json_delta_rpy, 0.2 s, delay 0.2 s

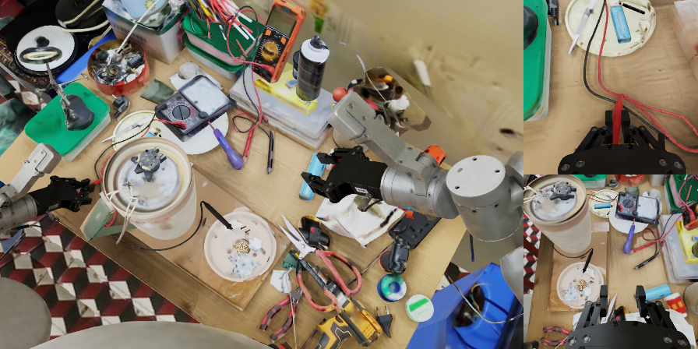R 426 102 300, 5 76 -64, 100 -6 0, 34. L 248 539 18, 76 -11 -64, -15 -99 0, 10. Camera 126 11 937, 35 23 -91, 55 -84 0

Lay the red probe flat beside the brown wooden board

{"left": {"position": {"x": -1.0, "y": 0.5, "z": 0.9}, "rotation": {"roll": 0.0, "pitch": 0.4, "yaw": 0.1}, "grip": 0.35}}
